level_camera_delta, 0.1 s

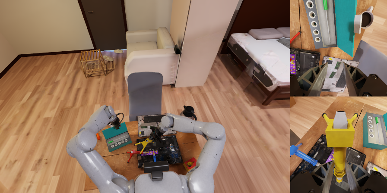R 9 1058 446, -55 80 -25, -51 -9 85, 18. L -244 1010 575, 20 97 16, -35 -8 93, 28. Camera 1251, -3 75 66, 100 3 0

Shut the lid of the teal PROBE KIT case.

R499504489504495494482 L477511506502498496499
